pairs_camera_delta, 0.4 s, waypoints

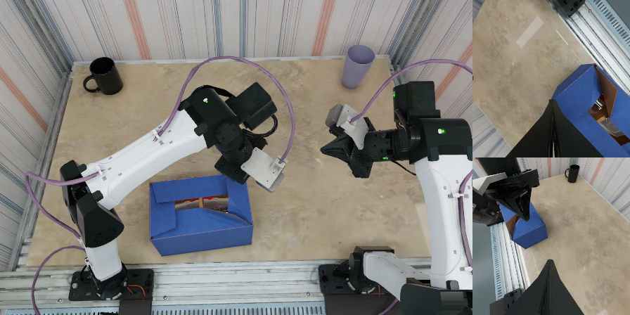R 185 -14 732, -70 6 71, 39 -80 46, 0. L 37 32 782, 35 46 82, -58 79 -19, 0. Camera 936, -1 -50 -87

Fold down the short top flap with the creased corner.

R: position x=+0 y=+0 z=+0 rotation rx=-0.1 ry=+0.1 rz=+0.0 | L: position x=+9 y=-2 z=+15 rotation rx=+1.7 ry=-4.9 rz=+0.5
